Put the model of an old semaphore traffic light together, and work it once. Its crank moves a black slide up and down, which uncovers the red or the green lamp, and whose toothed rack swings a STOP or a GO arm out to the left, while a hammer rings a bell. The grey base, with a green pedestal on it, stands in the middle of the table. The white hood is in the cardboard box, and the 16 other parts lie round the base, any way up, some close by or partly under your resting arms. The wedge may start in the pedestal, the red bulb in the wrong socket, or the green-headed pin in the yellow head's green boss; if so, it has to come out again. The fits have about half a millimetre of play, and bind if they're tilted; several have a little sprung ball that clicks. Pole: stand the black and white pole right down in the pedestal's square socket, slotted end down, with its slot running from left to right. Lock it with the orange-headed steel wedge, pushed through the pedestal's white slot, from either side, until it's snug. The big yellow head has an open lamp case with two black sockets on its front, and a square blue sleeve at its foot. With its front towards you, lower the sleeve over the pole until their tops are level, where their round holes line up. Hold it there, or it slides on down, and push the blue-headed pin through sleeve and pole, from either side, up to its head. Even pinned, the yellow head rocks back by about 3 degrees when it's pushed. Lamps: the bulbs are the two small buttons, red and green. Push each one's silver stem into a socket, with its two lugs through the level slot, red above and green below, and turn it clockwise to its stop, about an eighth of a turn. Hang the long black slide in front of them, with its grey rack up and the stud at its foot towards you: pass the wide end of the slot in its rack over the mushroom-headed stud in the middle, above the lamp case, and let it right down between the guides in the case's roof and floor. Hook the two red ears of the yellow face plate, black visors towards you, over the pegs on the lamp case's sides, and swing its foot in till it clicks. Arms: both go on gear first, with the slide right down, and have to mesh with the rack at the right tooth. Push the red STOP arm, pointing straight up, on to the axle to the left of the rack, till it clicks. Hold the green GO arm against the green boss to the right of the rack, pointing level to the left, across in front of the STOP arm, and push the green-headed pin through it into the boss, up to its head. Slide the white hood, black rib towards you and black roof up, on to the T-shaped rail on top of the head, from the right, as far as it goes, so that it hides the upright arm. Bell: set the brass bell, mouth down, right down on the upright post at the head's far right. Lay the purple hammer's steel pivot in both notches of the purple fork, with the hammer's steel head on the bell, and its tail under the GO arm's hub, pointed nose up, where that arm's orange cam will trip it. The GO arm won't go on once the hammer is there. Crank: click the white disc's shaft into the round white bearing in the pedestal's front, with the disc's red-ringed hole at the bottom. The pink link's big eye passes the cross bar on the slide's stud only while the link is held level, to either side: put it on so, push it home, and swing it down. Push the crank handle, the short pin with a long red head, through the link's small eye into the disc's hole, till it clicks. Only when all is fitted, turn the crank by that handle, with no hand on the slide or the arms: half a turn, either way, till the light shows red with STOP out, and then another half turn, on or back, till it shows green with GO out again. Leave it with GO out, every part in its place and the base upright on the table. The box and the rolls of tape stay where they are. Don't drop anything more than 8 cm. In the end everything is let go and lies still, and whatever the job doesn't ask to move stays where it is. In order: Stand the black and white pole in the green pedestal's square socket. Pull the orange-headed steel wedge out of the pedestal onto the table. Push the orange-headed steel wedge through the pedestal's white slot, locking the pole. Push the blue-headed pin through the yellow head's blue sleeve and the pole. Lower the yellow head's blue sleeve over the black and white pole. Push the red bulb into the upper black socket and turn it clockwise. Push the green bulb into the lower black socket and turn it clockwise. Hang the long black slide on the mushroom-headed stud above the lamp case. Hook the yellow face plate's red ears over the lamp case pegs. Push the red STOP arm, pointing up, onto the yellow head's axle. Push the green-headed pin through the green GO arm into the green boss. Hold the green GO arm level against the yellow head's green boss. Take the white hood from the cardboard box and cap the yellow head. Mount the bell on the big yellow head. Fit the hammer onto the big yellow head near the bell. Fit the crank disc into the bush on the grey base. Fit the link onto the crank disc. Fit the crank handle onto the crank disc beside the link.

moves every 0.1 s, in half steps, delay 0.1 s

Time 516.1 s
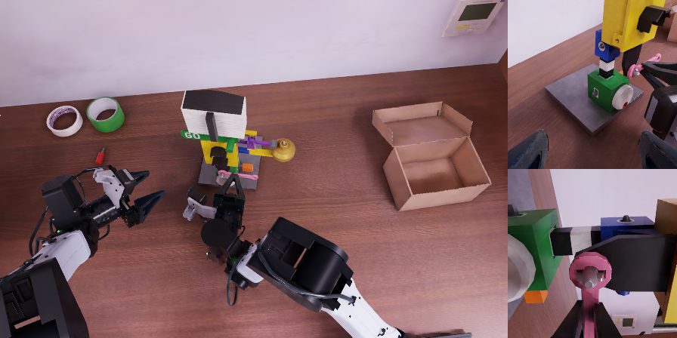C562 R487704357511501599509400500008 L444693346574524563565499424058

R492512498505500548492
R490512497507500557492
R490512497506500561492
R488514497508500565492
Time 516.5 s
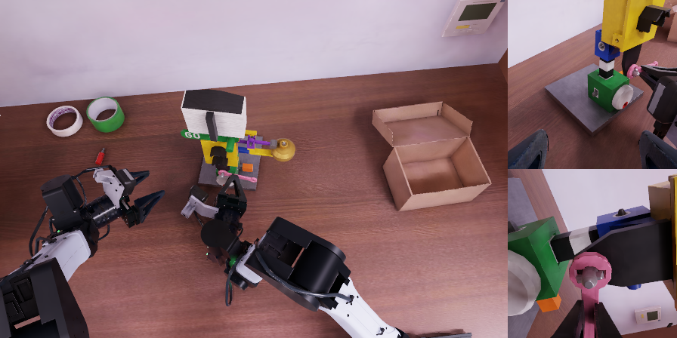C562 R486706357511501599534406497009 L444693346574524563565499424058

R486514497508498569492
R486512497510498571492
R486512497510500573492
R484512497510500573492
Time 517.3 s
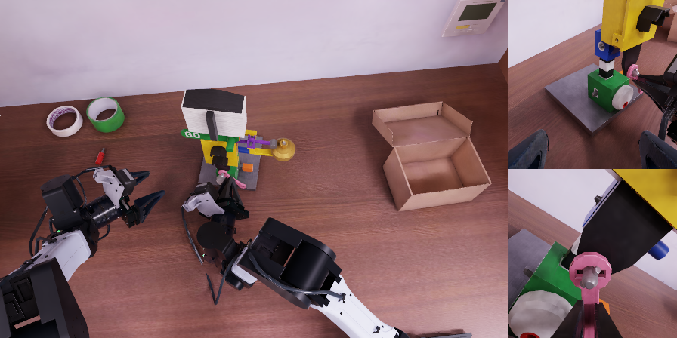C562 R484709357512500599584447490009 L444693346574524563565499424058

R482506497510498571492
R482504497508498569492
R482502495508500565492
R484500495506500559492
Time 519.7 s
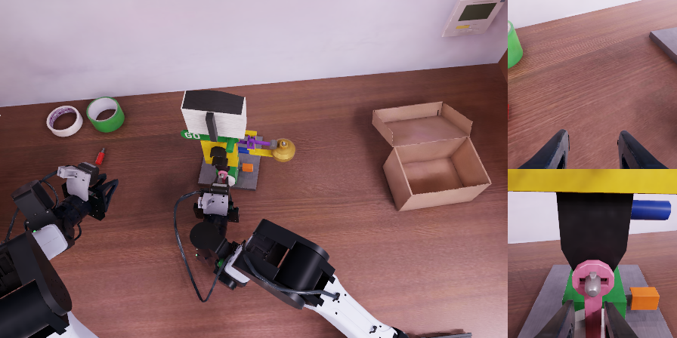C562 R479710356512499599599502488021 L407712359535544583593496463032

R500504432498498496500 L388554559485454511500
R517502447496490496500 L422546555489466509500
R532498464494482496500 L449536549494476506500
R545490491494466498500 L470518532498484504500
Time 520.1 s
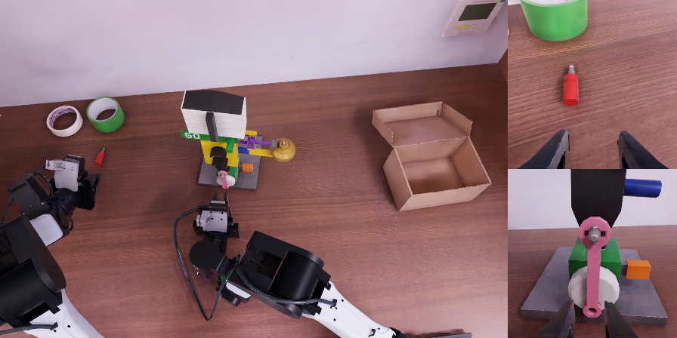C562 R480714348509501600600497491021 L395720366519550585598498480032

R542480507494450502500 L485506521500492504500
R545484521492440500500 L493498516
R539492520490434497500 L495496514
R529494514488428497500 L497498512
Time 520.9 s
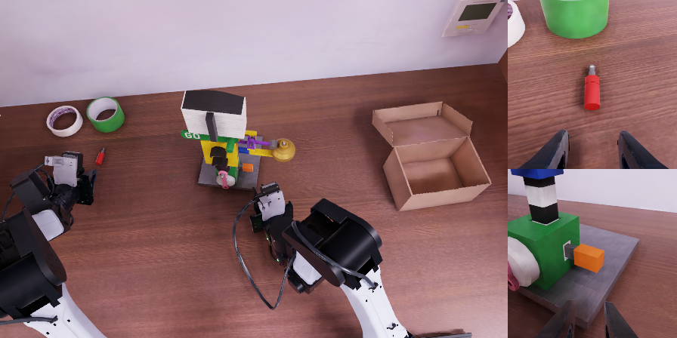C562 R503718356458516589591498542021 L392721369514551585599499484032

R515492485494418494500
R505488476498428496500
R496480474502438498500
R482470475508454500500
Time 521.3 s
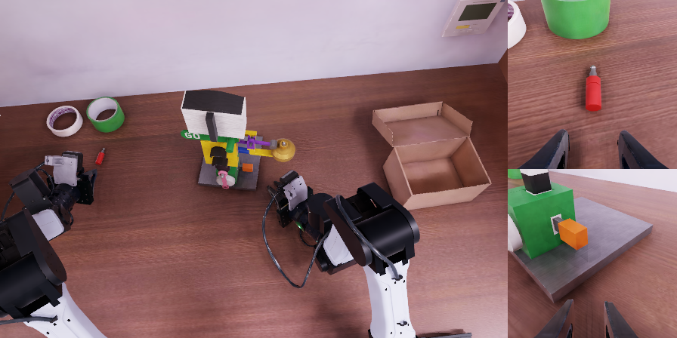C562 R509723356435526571574502567021 L392721370513551585599500485032

R479462485512468503500
R483462489512480503500
R492466496512488501500
R498468500510494501500
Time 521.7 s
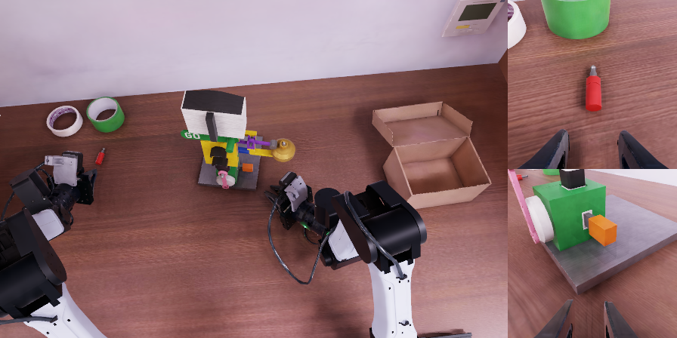C562 R506722354427524564566503575021 L392721370513551585599500485032

R500470502510496501500
R500476502508498500500
R500490500
hold
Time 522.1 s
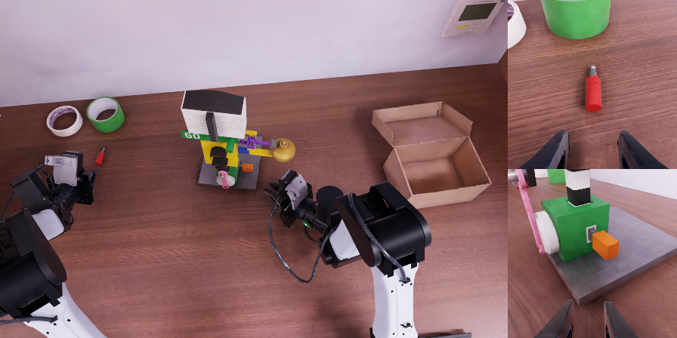C562 R506718355425521563565500576021 L392721370513551585599500485032

hold
hold
L502502504
L503506510
L505508514
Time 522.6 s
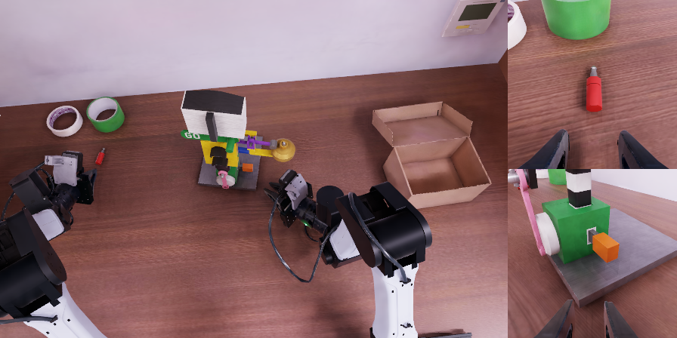C562 R506718355425521563565500576021 L392721370513550585599500485032

L507510516498498498500
L503508510
L500504506
hold
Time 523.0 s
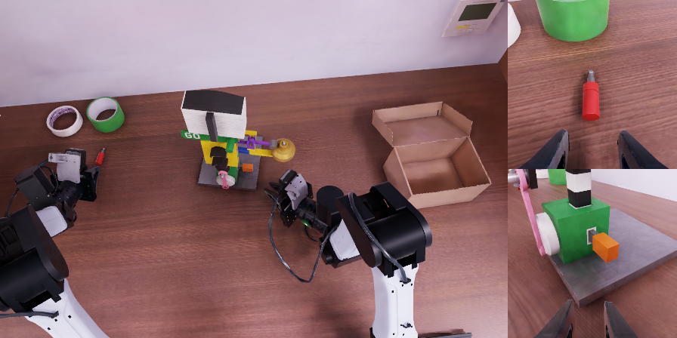C562 R506718355425521563565500576021 L393723372514551585599499485032

hold
L501506512
L503514524
L503514522
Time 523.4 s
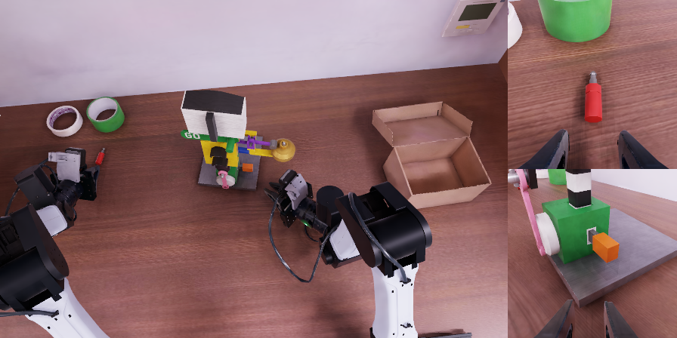C562 R506718355425521563565500576021 L393723374513551585599499485032

L505516518
L503512518
L503510520
L503510518
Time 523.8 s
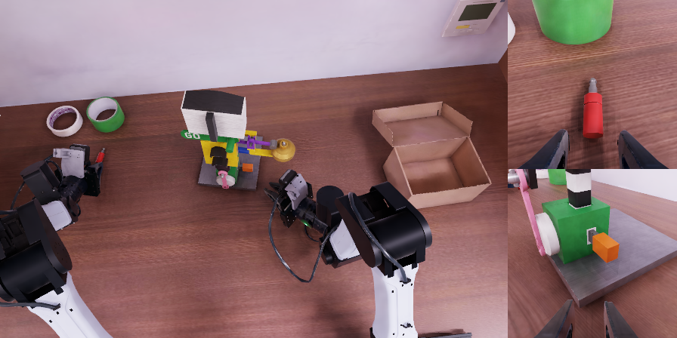C562 R506718355425521563565500576021 L394726378513551585599499485032

L501508512
L501508510
L501508512
L501508514
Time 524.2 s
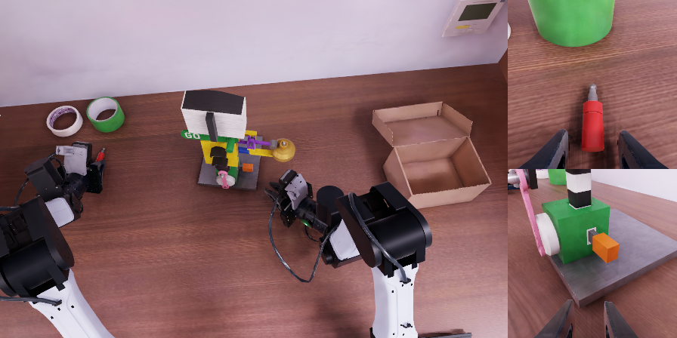C562 R506718355425521563565500576021 L394727380513551585599499485032

L501508512
L502506506
hold
hold
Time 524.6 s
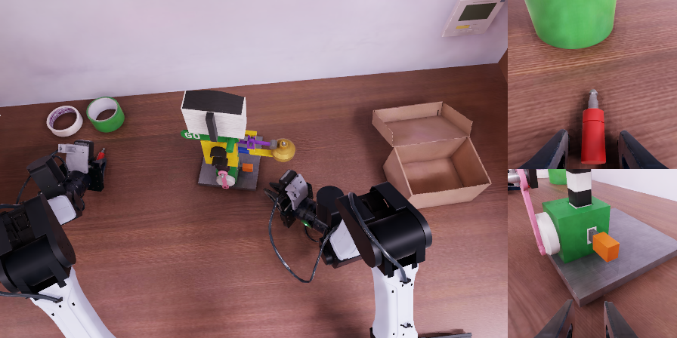C562 R506718354425521563565500576021 L394728381513551585599499485032

hold
L500502500500500500468
L500502500500500500468
L500502500500500500488
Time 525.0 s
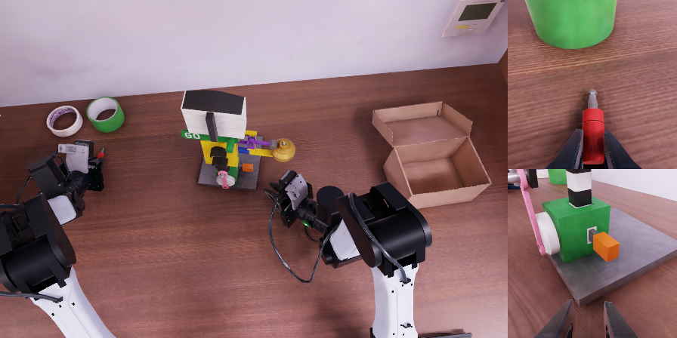C562 R506718354425521563565500576021 L394728381513551585599499485013

L500500500500500500487
L500500500500500500487
L500502500
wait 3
L502494498
L500488498
L500470498
L502452498
L512436493
L523422487
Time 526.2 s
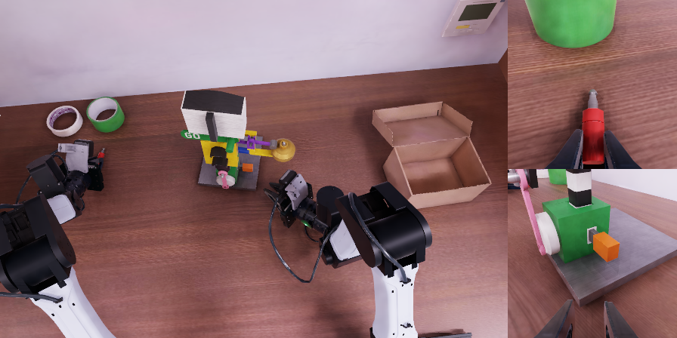C562 R506718354425521563565500576021 L394727381514553584599497485013

L560426472506500504490
L593446450
L618472433
L627488426500496498490
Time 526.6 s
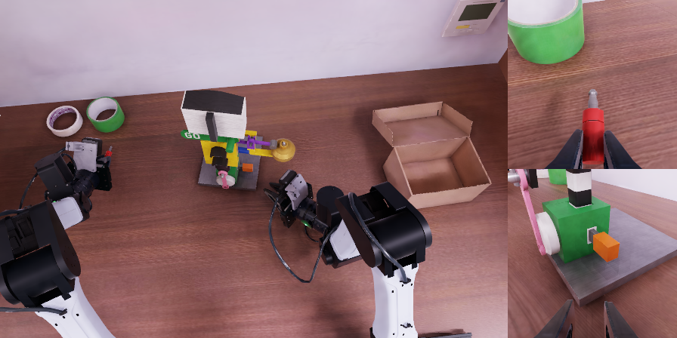C562 R506718354425521563565500576021 L405720377514551585599500484013

L623492423500494498490
L619490423500492498490
L617492423500490498490
L615492423500488498490
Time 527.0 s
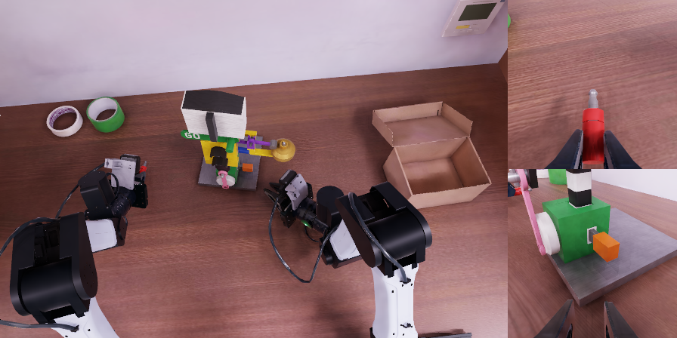C562 R506718354425521563565500576021 L429722366516551585598500482013

L613494423500488498490
L607496424500486500490
L603496424500484500490
L601496426502484500490
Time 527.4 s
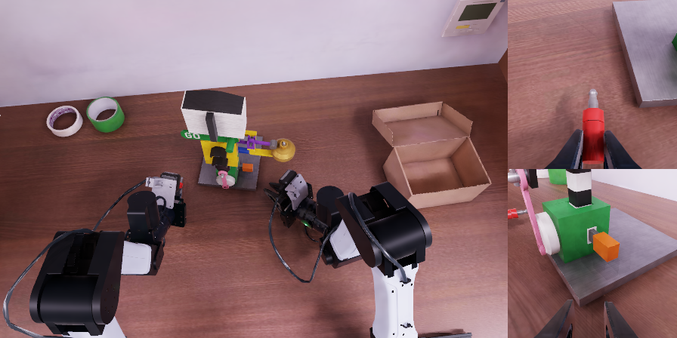C562 R506718354425521563565500576021 L456723352518552584598499479013

L597494428502482498490
L590494431502480498490
L563488460504478498490
L539486486506478498490
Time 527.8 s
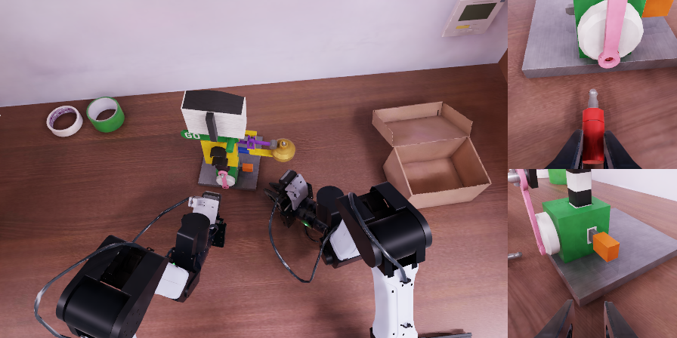C562 R506718354425521563565500576021 L479725341519552583598499478013

L503486514504480500490
L488488531504482500490
L483494521502488500490
L483500509500492502490
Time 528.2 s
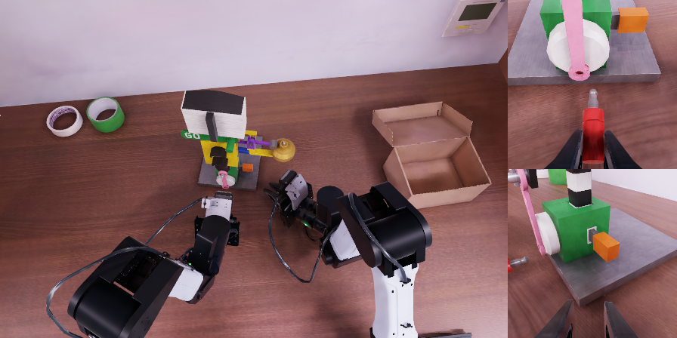C562 R506718354425521563565500576021 L481723344514550586599499485013

L484500501498494502490
L484500503500494502490
L486498503
L486496503
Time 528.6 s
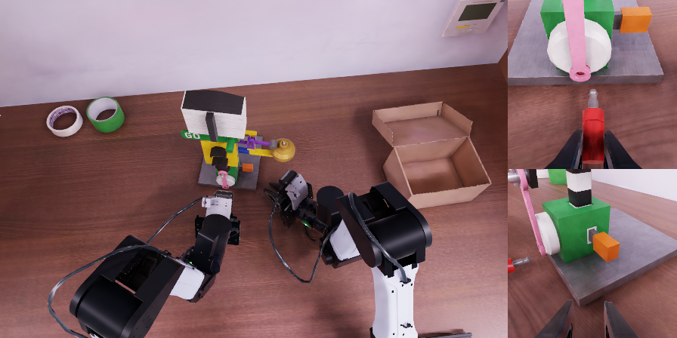C562 R506718354425521563565500576021 L481723344513550585599499486013

L488496503
L488496501
L492496502
L496496500
